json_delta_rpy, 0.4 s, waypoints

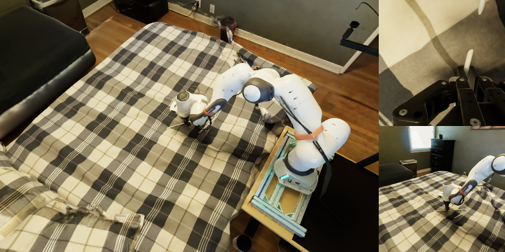R 669 11 19, 5 -12 -99, -87 49 -10, 10. Camera 228 586 1203, 29 -41 -86, -81 -58 0

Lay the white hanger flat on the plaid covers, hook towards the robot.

{"arm": {"position": {"x": -41.7, "y": 33.0, "z": -5.2}, "rotation": {"roll": -0.6, "pitch": 1.8, "yaw": 7.6}}}
